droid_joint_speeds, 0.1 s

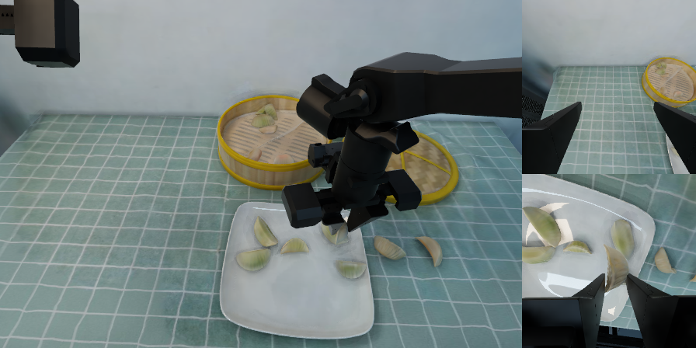R joints 34 111 85 -64 0 23, 297 -95 90, 0 0 -100, 20 -98 0, 22. L joints -1 73 84 -52 0 0, 353 295 336, 75 0 -66, -1 -100 -1, 86. Camera 8 39 495, 71 -2 -71, -1 -100 2

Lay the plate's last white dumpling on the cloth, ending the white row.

[-0.09, -0.05, 0.05, -0.10, 0.00, -0.08, 0.81, 0.00, 0.00, 0.00, 0.00, 0.00, 0.00, 0.01]
